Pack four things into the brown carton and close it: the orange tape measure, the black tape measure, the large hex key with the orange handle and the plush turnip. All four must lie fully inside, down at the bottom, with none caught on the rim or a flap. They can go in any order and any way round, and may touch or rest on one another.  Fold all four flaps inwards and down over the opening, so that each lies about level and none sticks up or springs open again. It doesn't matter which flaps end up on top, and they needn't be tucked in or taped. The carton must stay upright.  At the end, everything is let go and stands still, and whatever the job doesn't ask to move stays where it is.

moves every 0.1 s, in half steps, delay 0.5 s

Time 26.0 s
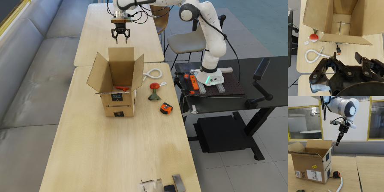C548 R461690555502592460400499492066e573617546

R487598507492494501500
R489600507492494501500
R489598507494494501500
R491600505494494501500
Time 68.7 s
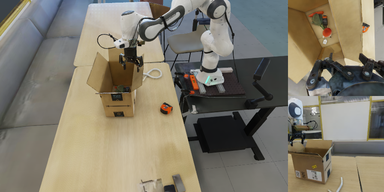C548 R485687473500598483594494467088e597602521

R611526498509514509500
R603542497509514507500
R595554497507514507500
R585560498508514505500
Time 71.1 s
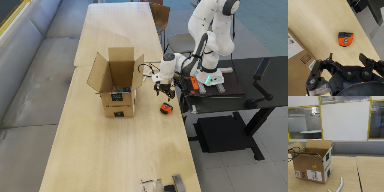C548 R536740461498600499581501442088e607599517

R509532495
R508528497
R506524497500504500500
R506522497
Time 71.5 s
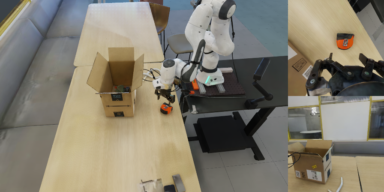C548 R538749461499600499580501440088e601602513

R506522497
R506520497
R504514496
R502508496
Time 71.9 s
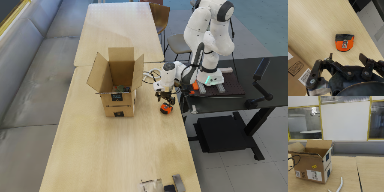C548 R539754460499600499580500440088e599604510

R502504498
hold
hold
hold
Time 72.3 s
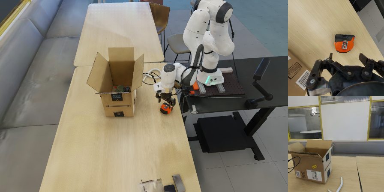C548 R540757460499600499580500440088e597605509

hold
hold
hold
hold
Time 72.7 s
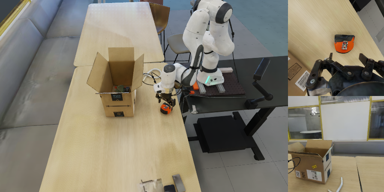C548 R540757460499600499579500439088e597606509

hold
hold
R494528495502502500500
R489554491
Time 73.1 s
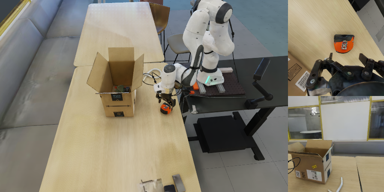C548 R540757460499600499579500438088e597606509

R489580491
R487596493502502500500
R490590497
R492576501
R495548508
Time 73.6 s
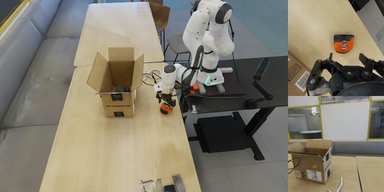C548 R540758459499600499578500438088e596607508

R499524514
R499508514
R497498510
R497496510
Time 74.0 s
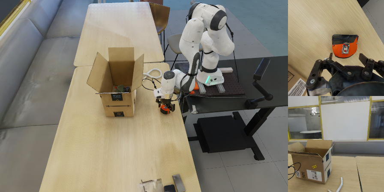C548 R540770458499600500578500437088e590613502

R497496510
R497496510
R497496510
R499496508500500500460
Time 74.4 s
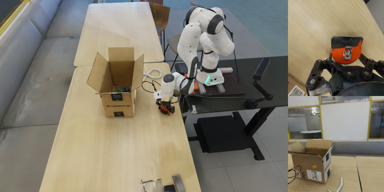C548 R541775459499600500578500437088e586616499

R501496506500500500460
R504496504500500500460
R502496502500500500460
R502496502500500500460
R502496502500500500460
R502496502500500500460
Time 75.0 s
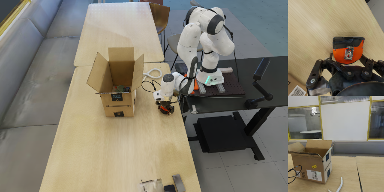C548 R540775460499600500578501437082e586616500

R502496502
R502496500
R500496500
R500496498
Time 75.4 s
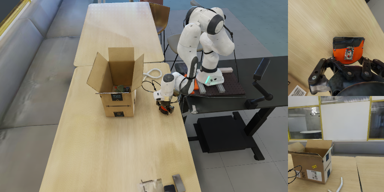C548 R540775460499600500578501437072e586616500

R498482498
R496466498
R496434500498502500490
R496406502498506498490
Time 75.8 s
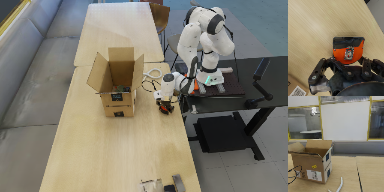C548 R541776460499600500578501437072e587616500

R491372507496516496490
R485348513495528493490
R476332518493538493490
R474328522491546493490
R472332522491552493490
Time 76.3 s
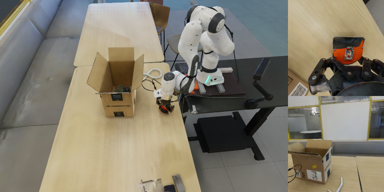C548 R540772460498600499578501437072e589613502

R470340521491556493490
R468348519492556495490
R462354517492558495490
R457360512494558497490
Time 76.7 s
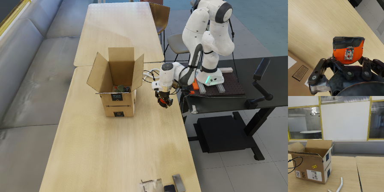C548 R536752461499600497569499428072e599604511

R453364510494558497490
R449370509496558498490
R447374509498558498490
R441380511500558498490
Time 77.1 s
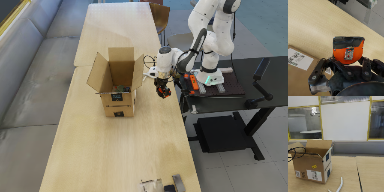C548 R531729464498600493548495412072e611597522

R437384510502558498490
R433392510504558498490
R429398510504558498490
R423410507504558498490
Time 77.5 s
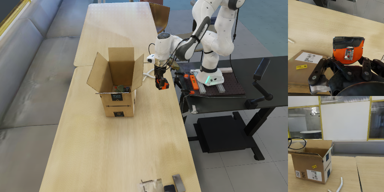C548 R526710466496599490521491403072e619595529

R417418506504558496490
R407436506506558497490
R397450503507558495490
R386472500505558492490
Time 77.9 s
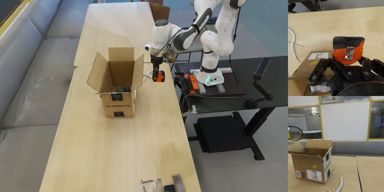C548 R519694467493599490493490401072e622594531

R380486497503556492490
R382502497503552492490
R390512498503546490490
R404516497503538490490
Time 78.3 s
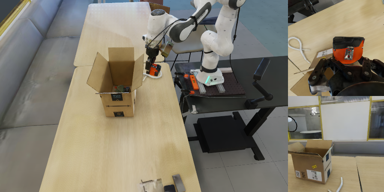C548 R511682469490599493465490407072e620594531

R428514495503526492490
R440514495503520494490
R450512493503518494490
R454512494503518494490
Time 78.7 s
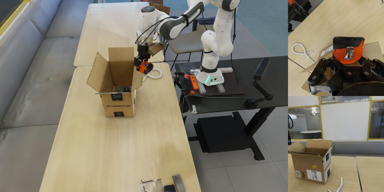C548 R498679470490599495441490420072e611596527

R456512496501516494490
R458512498501514494490
R460514498501512494490
R462514497501512494490
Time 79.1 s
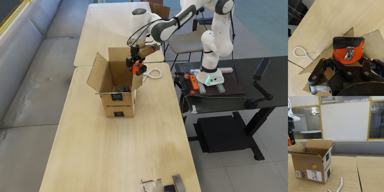C548 R490681470492600496431492428072e603599523

R464512495501512494490
R468510493501510494490
R474508494501506494490
R478506494500504496490
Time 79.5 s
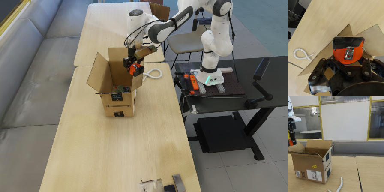C548 R487682470492600497426492433072e600600522

R480504496
R482504496
R482504496
R482504494
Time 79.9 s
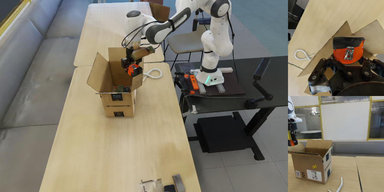C548 R484683470493600497424493436072e598602521

R485502493
R491498491
R497496492
R503494494
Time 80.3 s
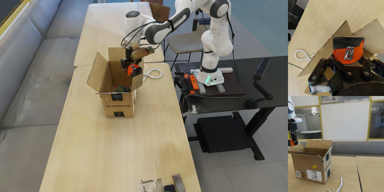C548 R484684470493600498423493436072e597602520

R504496498
R506498501
R506500503
R506500503
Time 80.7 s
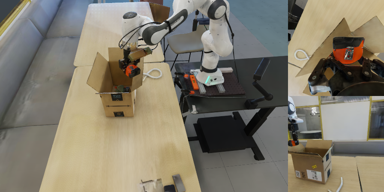C548 R481684470494600498422494437072e594604519

R506500503
R506500503
R506500503
R506500503
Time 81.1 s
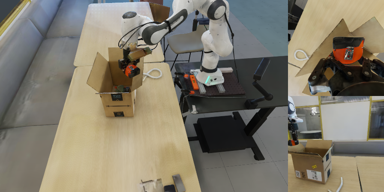C548 R481684469494600498422494437072e594604519

R506500503
R488524503494508495490
R467546505491516491490
R451562506489520489490
R435578506489524487490
R424586501489526487490
R420584495489526489490
R422588493491526489490
R426590491491526489490
R430588492491524491490
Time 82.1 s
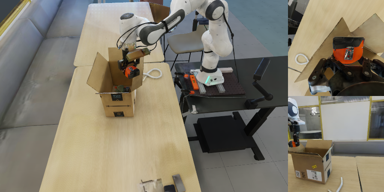C548 R480689471499600493418495443072e591605519

R438592492493524491490
R442596493493524491490
R449594491493522491490
R453598490495522491490
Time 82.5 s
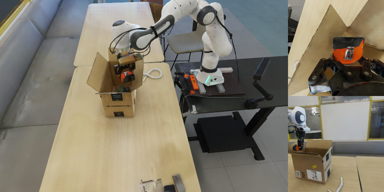C548 R473701472506599487411499453072e582612518

R457602488495522491490
R459598486495520493490
R463602485497520494490
R467604485497520494490
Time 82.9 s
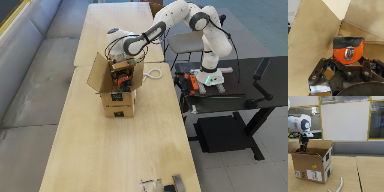C548 R469713472511598481407503464072e573619517

R469602483497520494490
R471604483497520494490
R474606482499520494490
R474602482499518494490
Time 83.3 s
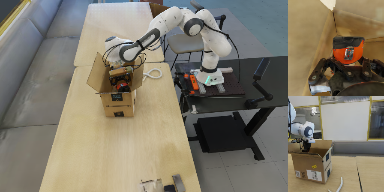C548 R466726471515596477404508472072e567627516

R474604480501518494490
R474602480502516496490
R474598480504514496490
R476578482504512498490
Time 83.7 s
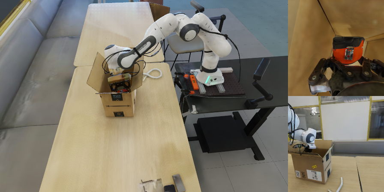C548 R465740470518595474403513481072e562634515

R475568484504510500490
R477560486504510500490
R479554488506508501490
R481550488506508503490
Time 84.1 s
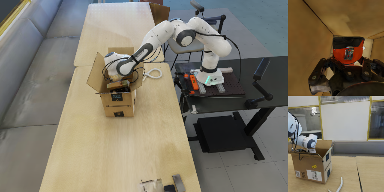C548 R465753468520594472402518488072e558643514

R483546490506506503490
R485544491506506503490
R485536493506504503490
R484536495506504503490
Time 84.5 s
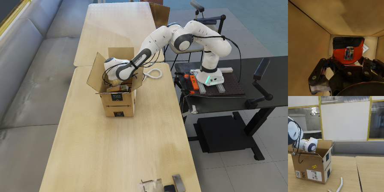C548 R464761467521594472402520493072e556649513

R484536495506502505490
R484538495506502505490
R484534495506500505490
R486530495506500505516
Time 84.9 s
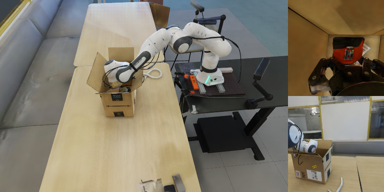C548 R464765466522594473402521496072e555653512

R486524495506500505516
R486522497506502505516
R488520497506502505511
R492526499
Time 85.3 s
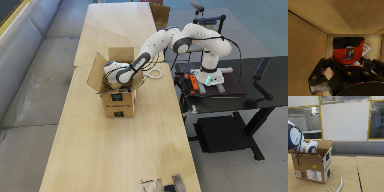C548 R464767466522594473402521496072e555654512

R494528501
R494524501
R496516504
R496506504
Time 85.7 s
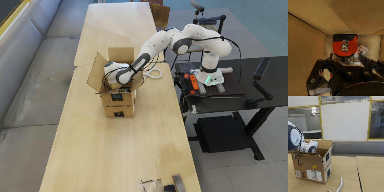C548 R463767466521594473402521496087e555656512

R496500504
R498496504
R498496502
hold
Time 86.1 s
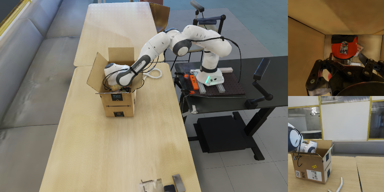C548 R462770465520595474402520497088e554657511

hold
hold
hold
R496452502496498500500
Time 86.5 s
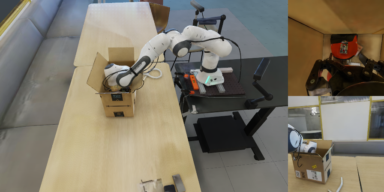C548 R462771465519595475402519498088e554658510

R490404501494498501500
R494360501495496506500
R506330501495492506500
R522322498499486506500
R539326496503482506500
R545336492509478507500
R549344486513476509500
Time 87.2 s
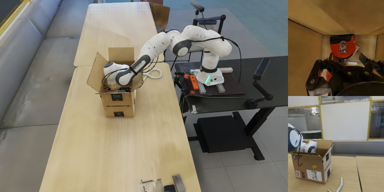C548 R459766465517595474401517498088e555656510

R552350481515474511500
R552354477515472511500
R555360467515470513500
R558364461515470513500
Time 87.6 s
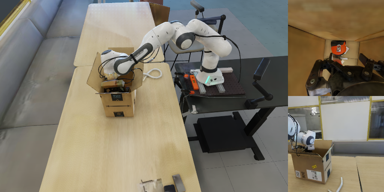C548 R455741462512596473401510494088e559643511

R563374448517466514500
R566382436519464514500
R564408434519464512500
R558430435517466510500
